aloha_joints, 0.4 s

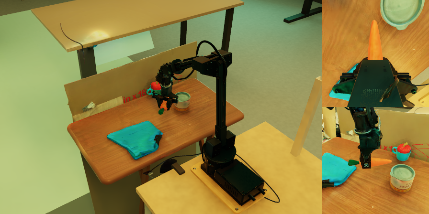R joints -1 7 24 1 56 53, 299 -1 69, 2 1 -100, -81 -59 -2, 25. Camera -501 563 818, 65 -45 -61, -56 -83 0
[-0.017, 0.128, 0.418, 0.011, 0.982, 0.918, 0.44]

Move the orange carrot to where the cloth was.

[0.300, 0.330, 0.110, -0.009, 1.117, 1.220, 0.25]
